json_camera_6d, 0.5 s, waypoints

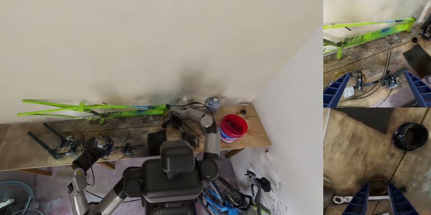R 125 161 1382, -6 55 83, -50 -74 46, 33. L -376 232 994, 27 -38 89, 95 24 -18, 102. Camera 1293, -2 -51 -86
{"right": {"position": [0.125, 0.161, 1.382], "rotation": [-0.866, 0.388, -0.316, -0.497, -0.738, 0.456], "gripper": 0.033}, "left": {"position": [-0.376, 0.232, 0.994], "rotation": [0.147, -0.892, -0.427, 0.953, 0.243, -0.181], "gripper": 0.102}}

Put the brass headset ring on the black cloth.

{"right": {"position": [0.115, 0.150, 1.356], "rotation": [-0.861, 0.397, -0.318, -0.505, -0.740, 0.444], "gripper": 0.021}, "left": {"position": [-0.376, 0.232, 0.994], "rotation": [0.147, -0.892, -0.427, 0.953, 0.243, -0.181], "gripper": 0.102}}
